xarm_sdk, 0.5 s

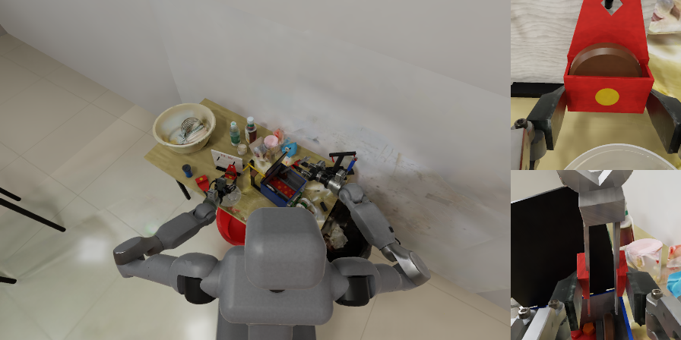R 572 -131 215, 62 76 -18, 75 -65 -15, 37. L 576 209 67, 88 -30 -36, -33 -95 -1, 62. Camera -101 48 1292, 51 2 -86, 2 -100 -1
right.set_servo_cartesian([571.8, -131.3, 214.8, -139.3, -76.4, 9.3])
right.set_gripper_position(357)
left.set_servo_cartesian([576.3, 209.0, 66.6, -179.0, -69.2, -20.0])
left.set_gripper_position(601)

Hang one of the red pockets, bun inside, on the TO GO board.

right.set_servo_cartesian([572.0, -131.4, 215.0, -139.3, -76.4, 9.3])
right.set_gripper_position(326)
left.set_servo_cartesian([585.1, 207.1, 65.1, -179.4, -68.8, -19.6])
left.set_gripper_position(531)
